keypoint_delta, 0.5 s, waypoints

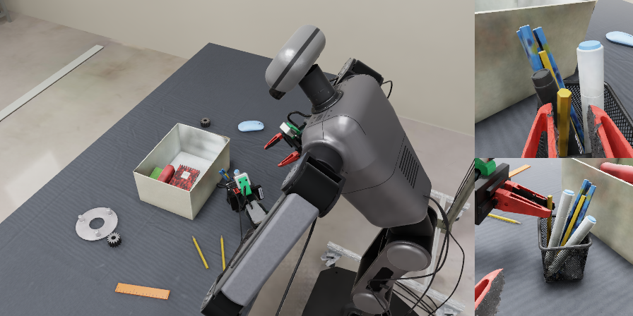R 129 953 1013, -83 37 -42, -46 0 89, 89. L 4 1003 914, -31 27 91, 92 -13 36, 18. Camera 1127, 0 69 72, 100 0 0

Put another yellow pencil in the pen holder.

R501501501501501497498501506 L496496503504495501495495498
